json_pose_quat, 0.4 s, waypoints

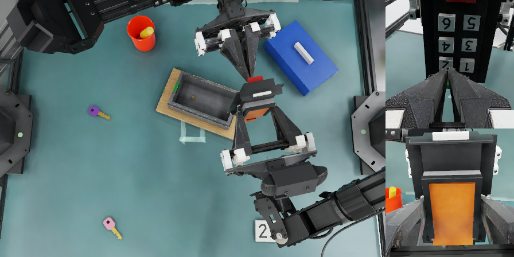R 6 -111 210, 98 21 1, 21 -98 -1, 48. L 76 -103 192, -96 -27 -10, -27 96 3, 0. Camera -149 -7 769, 21 1 -98, 0 -100 -1
{"right": {"position": [0.006, -0.111, 0.210], "rotation": [0.080, -0.699, -0.071, -0.707], "gripper": 0.048}, "left": {"position": [0.076, -0.103, 0.192], "rotation": [0.665, 0.114, -0.734, 0.080], "gripper": 0.000}}

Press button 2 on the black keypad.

{"right": {"gripper": 0.005}, "left": {"position": [0.055, -0.111, 0.184], "rotation": [0.659, 0.118, -0.739, 0.079]}}
